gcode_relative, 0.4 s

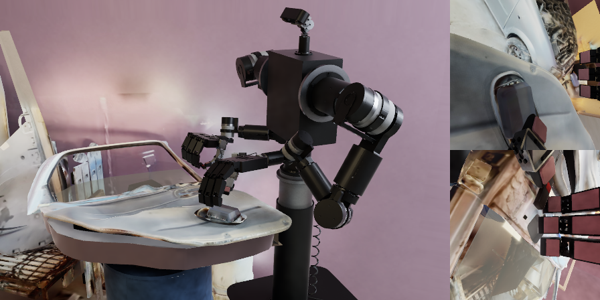R 359 -266 182, 7 95 -31, 100 -7 2, 22, tips -23 92 160, -35 120 149, -40 133 119, -38 152 94. L 433 267 282, 78 -44 -44, -45 -89 10, 103, tips -29 -95 162, 24 -206 205, 17 -229 179, 17 -247 147. Camera 949 1674 999, -32 -88 -34, -94 34 0

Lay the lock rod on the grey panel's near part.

T1 G91 G1 X37.3 Y116.4 Z3.8 A4.4 B-0.4 C-3.9 S20.9
T2 G91 G1 X0.0 Y0.0 Z0.0 A0.0 B0.0 C0.0 S103.4
